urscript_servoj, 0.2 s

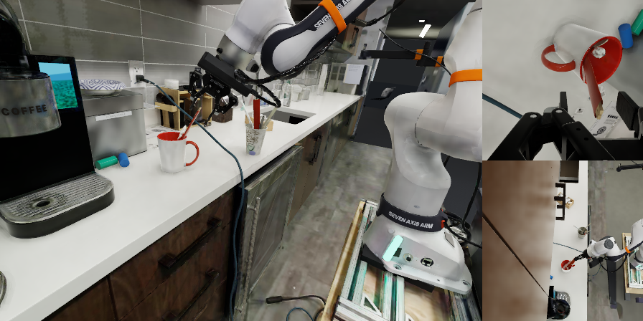R joints 40 -14 -30 -143 -30 162 92, 557 112 401, 50 6 -86, 73 51 46, 54. Camera 91 629 554, 47 -78 -40, -83 -55 9
servoj([0.6922, -0.2531, -0.5234, -2.5035, -0.5172, 2.8319, 1.6040])
rq_move(98)

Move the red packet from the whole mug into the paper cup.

servoj([0.6931, -0.2313, -0.5298, -2.4919, -0.5007, 2.8579, 1.5964])
